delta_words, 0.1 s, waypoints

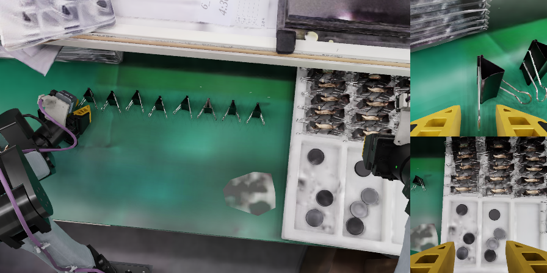R 307 732 188, 6 86 50, 100 -1 -10, 38. L -299 1026 362, 47 41 78, 86 -3 -50, 25. Camera 1046, 0 96 27, 100 0 0

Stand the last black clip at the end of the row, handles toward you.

R right 0 tipaway 0 open 1 L left 10 up 30 near 20 tipnear 1 open 1
